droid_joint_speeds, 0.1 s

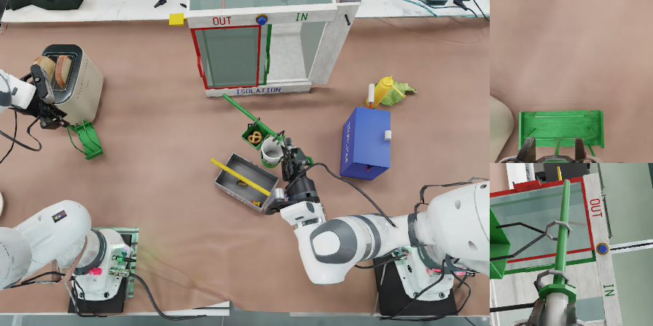R joints -53 1 143 -149 -100 97 68, 258 -73 309, 98 20 -5, 8 -17 98, 18. L joints 37 -19 -16 -150 -23 130 99, 395 627 206, 8 -20 -98, -89 -46 3, 32. Camera -50 34 1037, 33 1 -94, -1 -100 -1

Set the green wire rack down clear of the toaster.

[0.00, 0.00, 0.00, 0.00, 0.00, 0.00, 0.00, 1.00, 0.12, -0.15, -0.04, -0.14, -0.01, 0.11, -0.55, 1.00]
